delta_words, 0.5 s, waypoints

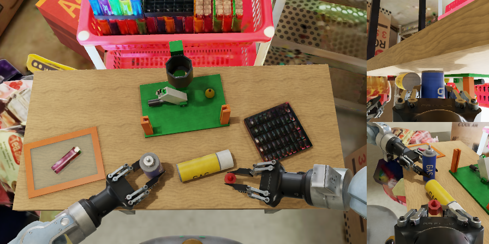R 70 774 144, -80 57 20, 24 -1 97, 24. L -99 813 183, 75 26 61, -64 0 77, 44. Camera 1364, -4 94 34, 100 4 0

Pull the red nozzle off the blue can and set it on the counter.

R right 21 down 36 near 9 tipnear 1 cw 6 close 24 L close 44
